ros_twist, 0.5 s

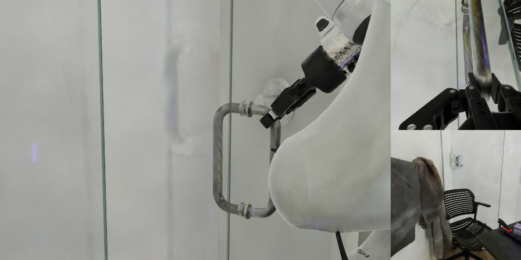R 401 275 451, -1 71 -71, -100 1 3, 21. Camera -625 -90 652, 87 44 -20, 45 -89 0

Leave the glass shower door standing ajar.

twist: {linear: {x: 0.000, y: -0.001, z: 0.000}, angular: {x: 0.00, y: 0.00, z: 0.00}}
gripper: {position: 0.000}
